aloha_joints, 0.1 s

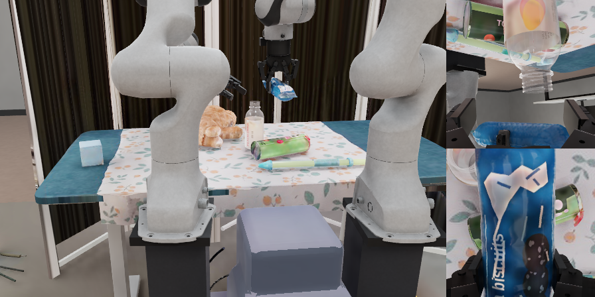R joints 31 -6 -4 -135 -3 131 -26, 447 -35 238, 4 -2 -100, 16 -99 3, 48. L joints 5 39 -1 -89 -46 81 -80, 553 98 198, -50 -75 -44, 81 -58 8, 73. Camera -906 119 458, 95 2 -30, 2 -100 -1
[0.084, 0.676, -0.019, -1.547, -0.797, 1.408, -1.392, 0.86, 0.535, -0.098, -0.070, -2.350, -0.060, 2.278, -0.448, 0.57]

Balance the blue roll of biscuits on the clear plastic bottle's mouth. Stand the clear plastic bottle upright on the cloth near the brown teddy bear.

[0.188, 0.571, 0.036, -1.748, -0.813, 1.441, -1.191, 0.86, 0.548, 0.196, -0.047, -1.979, -0.056, 2.160, -0.594, 0.42]
